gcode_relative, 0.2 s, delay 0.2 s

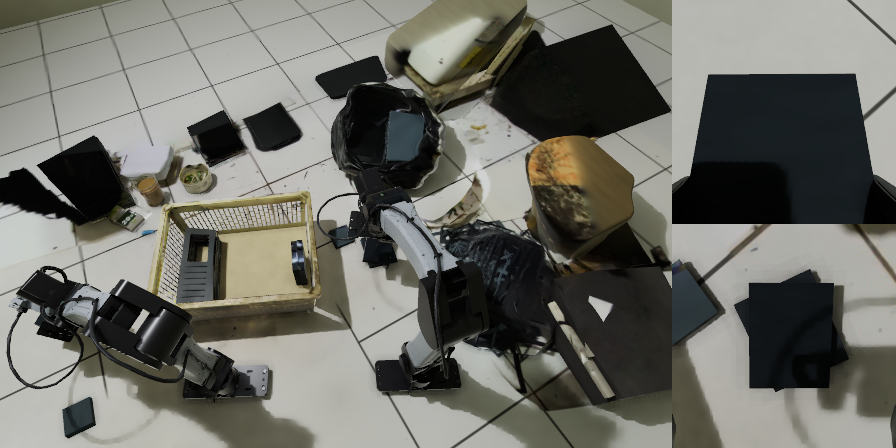R 323 -155 147, 32 -6 -94, -19 -98 0, 98. L 150 612 119, 20 66 -72, 97 -22 7, 80. Camera -181 -49 972, 55 0 -84, -3 -100 -2

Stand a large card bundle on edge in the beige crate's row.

T1 G91 G1 X-0.3 Y-0.2 Z-0.2
T2 G91 G1 X33.9 Y-35.9 Z28.1 A-6.8 B-3.4 C-2.7 S64.5
